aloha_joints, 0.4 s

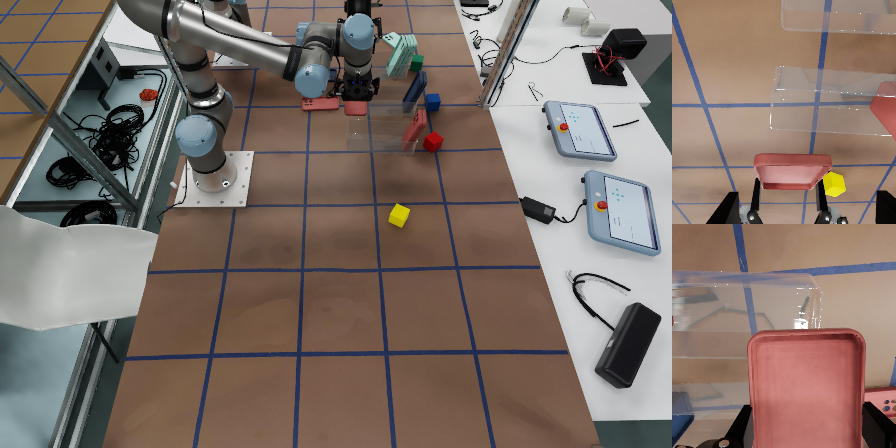R joints 85 -90 110 -111 -71 87, 491 -199 207, 1 33 -94, -100 5 0, 72. L joints -108 -103 -94 -60 57 -112, 502 -88 285, 0 -58 -82, 100 0 0, 88. Camera 431 -1136 1006, -1 50 -87, 100 -1 -1
[-1.892, -1.796, -1.637, -1.056, 0.991, -1.958, 0.99, 1.475, -1.564, 1.926, -1.939, -1.242, 1.525, 0.82]

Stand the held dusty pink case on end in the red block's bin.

[-1.893, -1.792, -1.640, -1.055, 0.990, -1.960, 1.00, 1.508, -1.526, 1.880, -1.921, -1.228, 1.496, 0.57]
